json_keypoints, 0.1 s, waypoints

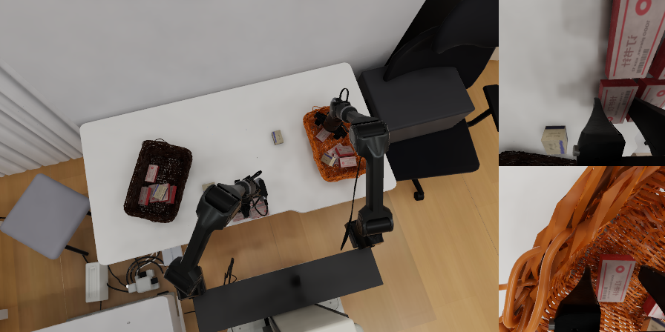R 419 -343 34, 3 1 -100, -81 -58 -3, 64. L 229 78 18, 2 21 -98, -100 0 -2, 38. Camera -56 113 1428, 28 -8 -96, -26 -97 0
{"right": {"points": [414.7, -344.7, 154.3, 452.6, -318.7, 35.8, 384.6, -367.5, 33.0]}, "left": {"points": [226.5, 53.5, 135.7, 199.5, 78.6, 17.9, 257.7, 78.4, 18.9]}}

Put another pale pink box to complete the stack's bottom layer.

{"right": {"points": [409.7, -333.4, 153.6, 448.1, -308.5, 34.9, 377.8, -355.0, 32.4]}, "left": {"points": [227.1, 54.0, 135.9, 219.2, 79.2, 18.4, 239.2, 79.1, 18.7]}}
